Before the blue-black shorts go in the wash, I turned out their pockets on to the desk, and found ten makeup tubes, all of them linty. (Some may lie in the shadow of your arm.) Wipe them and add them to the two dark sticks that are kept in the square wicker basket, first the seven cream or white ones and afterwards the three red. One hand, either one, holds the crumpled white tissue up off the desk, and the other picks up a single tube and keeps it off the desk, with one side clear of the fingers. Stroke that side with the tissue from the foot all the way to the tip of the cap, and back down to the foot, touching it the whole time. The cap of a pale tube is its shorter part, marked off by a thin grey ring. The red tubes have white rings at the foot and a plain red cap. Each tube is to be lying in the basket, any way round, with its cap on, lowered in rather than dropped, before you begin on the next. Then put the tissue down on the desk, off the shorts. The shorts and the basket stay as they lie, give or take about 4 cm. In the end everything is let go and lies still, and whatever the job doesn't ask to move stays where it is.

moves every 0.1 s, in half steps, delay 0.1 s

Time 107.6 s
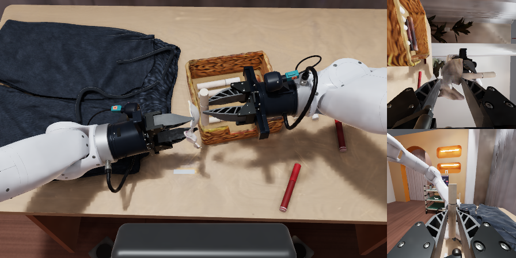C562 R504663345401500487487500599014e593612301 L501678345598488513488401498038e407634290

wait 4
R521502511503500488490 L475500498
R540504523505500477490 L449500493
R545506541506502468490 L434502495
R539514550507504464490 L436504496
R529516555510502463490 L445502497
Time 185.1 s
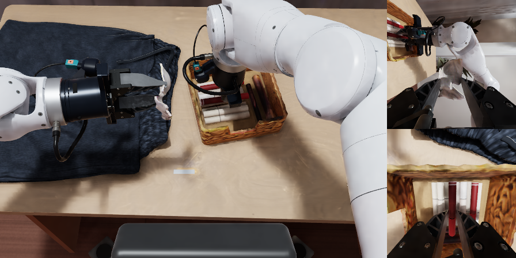C562 R518708378498600506483493598013e547602316 L490648344599510513510400501038e389607277

R496514502
R497510501
hold
hold
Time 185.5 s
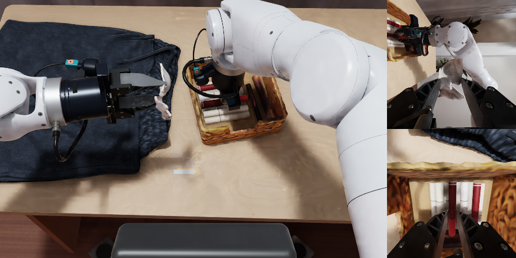C562 R518710379498600506483493598013e546604315 L490648344599509513509400501038e389607277

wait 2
R499498502500500500514
R499498502500500500509
R500500500500500500505
hold
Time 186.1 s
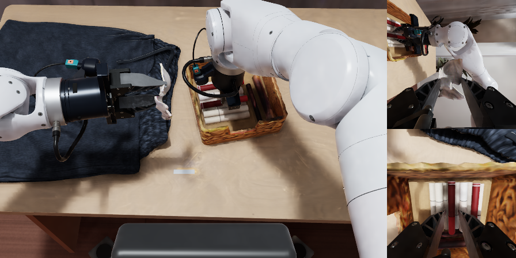C562 R518710379498600507483493598022e546604315 L490648344599509513509400501038e389607277

hold
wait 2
R501476498
R502450497
R517430504503488499507
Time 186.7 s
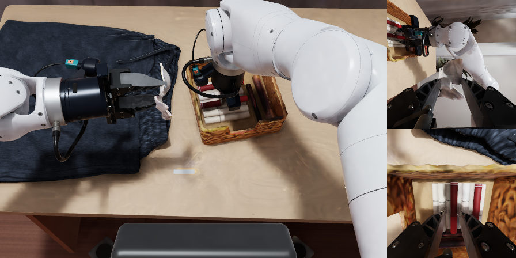C562 R518708378498600506482494598021e547601315 L490648344599509513509400501038e389607277

R529426503504476498507
R554444502503470495500
R567462503502466497500
R548480503501480498500
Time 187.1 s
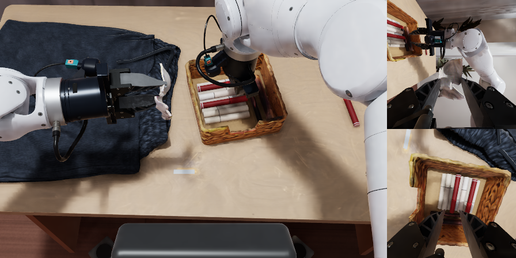C562 R525697377499600507463493593027e552590315 L490648344599509513509400501038e389607277

R550490504502482497500
R563496503502470497500
R554496502501480498500
R551498502503480499500
